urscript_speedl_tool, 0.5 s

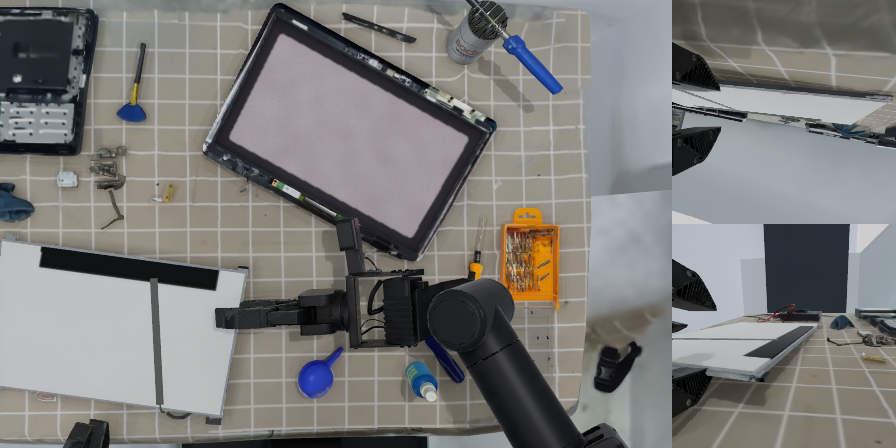R -102 825 -120, -97 23 -6, 23 97 2, 51. L -294 822 -280, 16 17 97, -15 -97 20, 35. Camera 870, 6 100 1, 100 -6 0

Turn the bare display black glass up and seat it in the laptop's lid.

speedl(in_tool([0.001, -0.031, 0.000, 0.00, 0.00, 0.00]), a=5) # right
rq_move(137) # right
speedl(in_tool([0.000, 0.000, 0.000, 0.00, 0.00, 0.00]), a=5) # left
rq_move(175) # left
